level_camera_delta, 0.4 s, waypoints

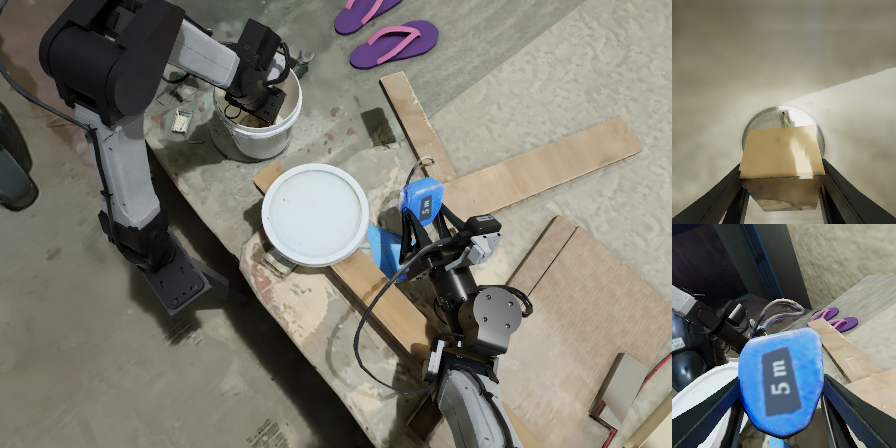R 139 613 189, -29 8 95, 90 36 25, 58. L -144 812 491, 6 94 33, 90 9 -43, 52. Camera 744, 1 96 27, 100 -1 0

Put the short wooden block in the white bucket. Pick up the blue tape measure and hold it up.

R465465525521481489459 L500498503502500500460
